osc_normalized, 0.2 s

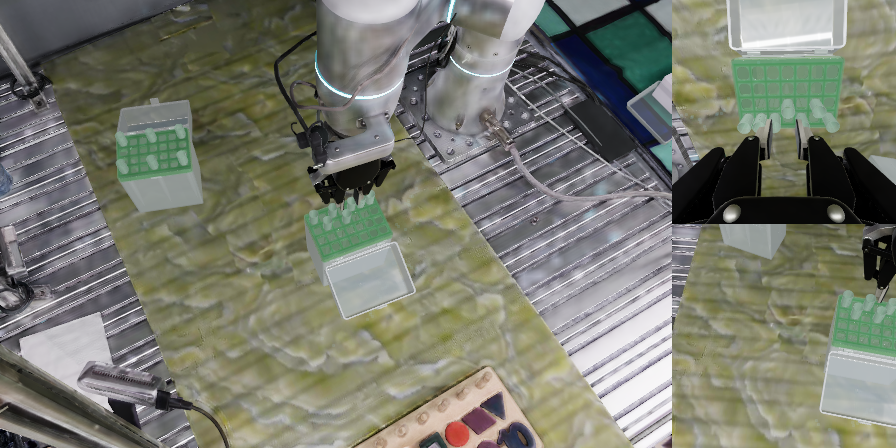R 369 164 189, 0 0 -100, 99 -13 0, 22. Camera 615 528 1008, -23 -37 -90, -88 48 2

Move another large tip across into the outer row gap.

[0.031, 0.013, -0.047, -0.002, 0.000, 0.016, 0.55]
